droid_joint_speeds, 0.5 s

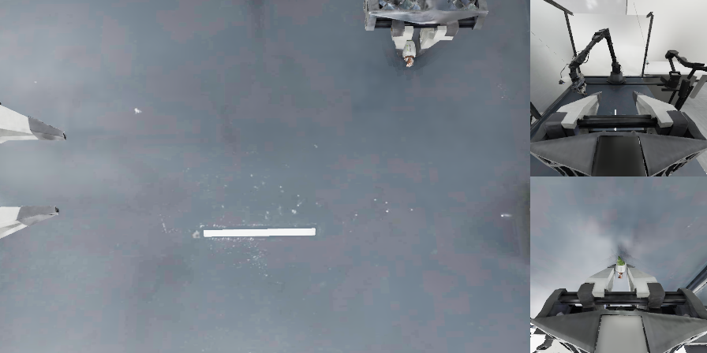R joints -51 18 21 6 56 38, 262 -217 30, -15 1 -99, -1 -100 -1, 19. L joints -1 -54 68 1 -13 -1, -1 178 301, -1 -100 -1, -100 1 2, 62. Camera -156 -4 795, 29 -1 -96, -2 -100 0

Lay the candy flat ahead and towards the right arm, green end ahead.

[-0.01, 0.02, 0.01, 0.00, -0.02, -0.02, 0.88, 0.00, 0.00, 0.00, 0.00, 0.00, 0.00, 0.00]
